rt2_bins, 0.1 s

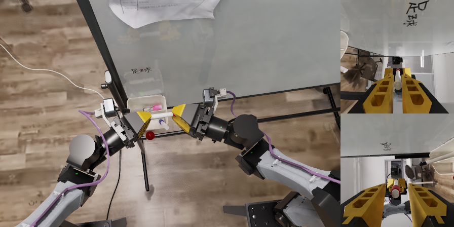R 287 -19 1151, 48 88 -2, -3 -1 -100, 40. L 285 60 1155, 52 -85 -3, 2 -3 100, 11. Camera 61 23 1914, 29 -3 -96, -11 -99 0

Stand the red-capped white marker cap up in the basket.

0 128 128 128 128 128 128 144 128 128 128 128 129 127 255
